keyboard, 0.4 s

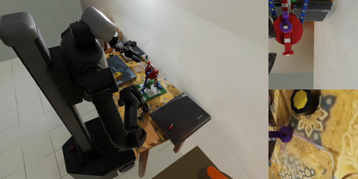R 100 949 657, 50 87 6, -11 -1 99, 24. L 49 736 984, 70 1 -72, 0 -100 -1, 24. Camera 959, 0 74 67, 100 0 0

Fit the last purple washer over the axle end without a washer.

R> r1 x24
